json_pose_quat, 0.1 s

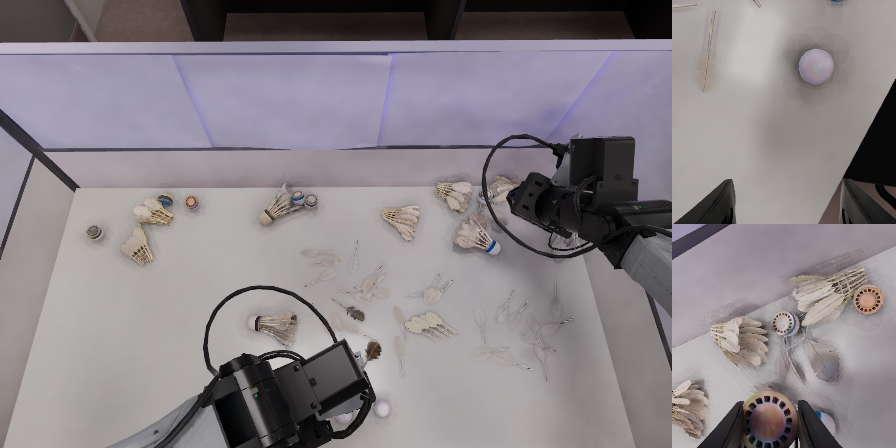R 481 -321 136, 58 13 -80, -29 -89 -35, 25. L 167 30 106, 4 -13 -99, -93 -36 1, 51. Camera 142 -10 763, 43 -1 -90, -1 -100 0
{"right": {"position": [0.481, -0.321, 0.136], "rotation": [0.128, -0.929, 0.197, -0.286], "gripper": 0.025}, "left": {"position": [0.167, 0.030, 0.106], "rotation": [0.044, 0.824, -0.562, 0.052], "gripper": 0.051}}

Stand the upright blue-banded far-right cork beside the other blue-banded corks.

{"right": {"position": [0.453, -0.280, 0.150], "rotation": [0.213, -0.916, 0.209, -0.269], "gripper": 0.019}, "left": {"position": [0.185, 0.024, 0.125], "rotation": [0.108, 0.812, -0.559, 0.129]}}
